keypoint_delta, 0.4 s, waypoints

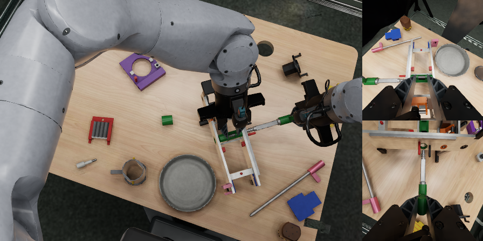R 270 853 263, -31 94 14, -27 -23 93, 10. L 115 826 220, 13 90 -43, -96 1 -27, 22. Camera 937, 0 96 29, 100 0 0

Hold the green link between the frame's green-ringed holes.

R500500500497497510502502491 L501516504520500504477501492
